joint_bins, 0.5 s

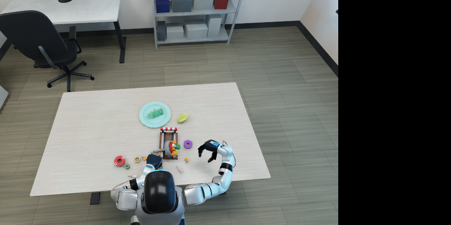R joints -27 -62 -3 38 9 -52 63, 228 -259 149, -63 53 -57, 65 76 -1, 45, tips -56 55 113, -54 108 120, -62 49 36. L joints -29 27 -63 -22 63 52 -25, 222 23 56, -7 -4 -100, 80 -60 -3, 32, tips 3 60 124, 2 100 130, 42 42 54. Camera -154 -32 1215, 56 -3 -83, -7 -100 -1

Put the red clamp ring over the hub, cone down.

128 128 128 128 128 128 128 127 128 128 128 128 128 128 128 128 128 110 136 130 96 148 151 79 117 128 128 128 128 130 128 128 128 128
